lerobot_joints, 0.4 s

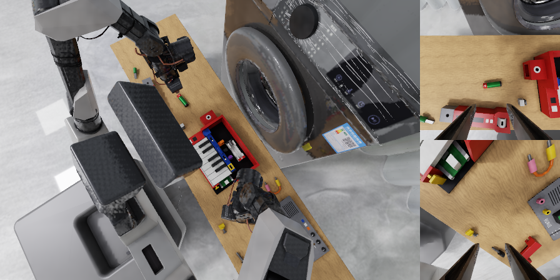R joints 35 106 -54 38 -24 -8, 210 -249 442, -14 -34 -93, 73 -67 13, 34. L joints -15 91 -52 24 6 -9, 279 274 480, 7 0 -100, -6 -100 -1, 40. Camera 186 -105 1167, 13 19 -97, 83 -56 0
{"right_j1.pos": 35.0, "right_j2.pos": 105.7, "right_j3.pos": -54.3, "right_j4.pos": 38.3, "right_j5.pos": -23.9, "right_j6.pos": -8.0, "right_grip.pos": 38, "left_j1.pos": -14.9, "left_j2.pos": 91.3, "left_j3.pos": -52.0, "left_j4.pos": 24.3, "left_j5.pos": 5.7, "left_j6.pos": -9.0, "left_grip.pos": 45}

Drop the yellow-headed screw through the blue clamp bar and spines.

{"right_j1.pos": 42.5, "right_j2.pos": 111.7, "right_j3.pos": -54.3, "right_j4.pos": 39.9, "right_j5.pos": -27.5, "right_j6.pos": -10.4, "right_grip.pos": 39, "left_j1.pos": -1.5, "left_j2.pos": 92.0, "left_j3.pos": -57.9, "left_j4.pos": 32.5, "left_j5.pos": -0.4, "left_j6.pos": 2.6, "left_grip.pos": 46}
